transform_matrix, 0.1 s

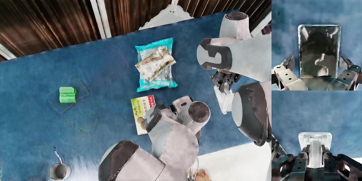R 459 -390 122, -50 -1 -86, 3 -100 0, 19. L 354 -206 18, -1 1 -100, 19 -98 -1, 85. Camera 252 17 1245, 23 -5 -97, -21 -98 0
right matrix: 0.863 0.031 -0.505 0.459 0.029 -0.999 -0.012 -0.390 -0.505 -0.005 -0.863 0.122; gripper: 0.019
left matrix: 0.982 0.190 -0.011 0.354 0.190 -0.982 0.007 -0.206 -0.010 -0.009 -1.000 0.018; gripper: 0.085

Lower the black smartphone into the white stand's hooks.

right matrix: 0.863 0.031 -0.505 0.459 0.030 -0.999 -0.011 -0.390 -0.505 -0.005 -0.863 0.122; gripper: 0.000
left matrix: 0.982 0.187 -0.002 0.356 0.187 -0.982 0.002 -0.210 -0.002 -0.003 -1.000 0.012
